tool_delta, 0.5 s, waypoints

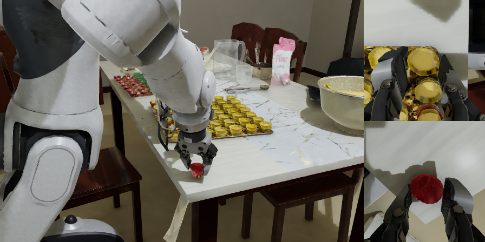R 39 423 749, 10 94 33, 95 0 -30, 40. L -25 416 957, 7 94 -32, -98 0 -22, 36. Camera 450, 0 37 93, 100 0 0

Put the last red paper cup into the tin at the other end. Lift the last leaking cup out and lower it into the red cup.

R520492470500500500495 L505499470500500500497
